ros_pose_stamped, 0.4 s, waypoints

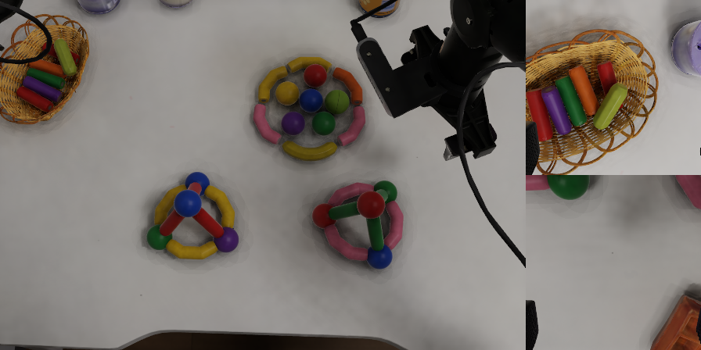R 337 -195 116, -1 -1 -100, 92 38 -1, 89. L 458 322 155, 30 3 -95, 75 -62 22, 90. Camera -2 4 805, 36 1 -93, 2 -100 -1
right_pose: {position: {x: 0.3369, y: -0.1953, z: 0.1160}, orientation: {x: -0.555, y: -0.832, z: 0.007, w: 0.003}}
right_gripper: {position: 0.0894}
left_pose: {position: {x: 0.4584, y: 0.3219, z: 0.1550}, orientation: {x: 0.889, y: 0.430, z: 0.146, w: 0.052}}
left_gripper: {position: 0.0895}

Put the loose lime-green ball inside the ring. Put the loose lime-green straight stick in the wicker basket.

right_pose: {position: {x: 0.3330, y: -0.2021, z: 0.1197}, orientation: {x: -0.554, y: -0.832, z: 0.004, w: -0.002}}
right_gripper: {position: 0.0901}
left_pose: {position: {x: 0.4587, y: 0.3183, z: 0.1677}, orientation: {x: 0.886, y: 0.428, z: 0.161, w: 0.070}}
left_gripper: {position: 0.0897}
